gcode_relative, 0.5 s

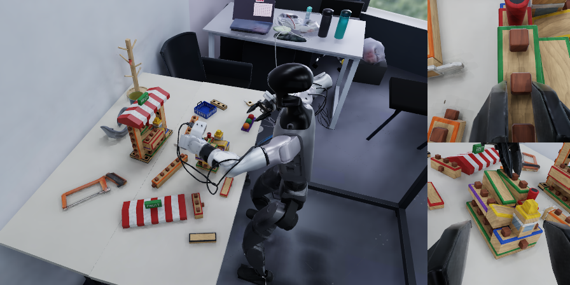R 166 -135 166, 58 80 -15, 81 -55 20, 46. L 334 41 112, -4 -72 -69, -100 9 -3, 13. Camera 13 864 972, 23 -68 -70, -95 -31 0

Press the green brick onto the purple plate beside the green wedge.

T2 G91 G1 X4.8 Y-11.9 Z23.2 A-3.7 B-3.3 C-1.4 S0.3
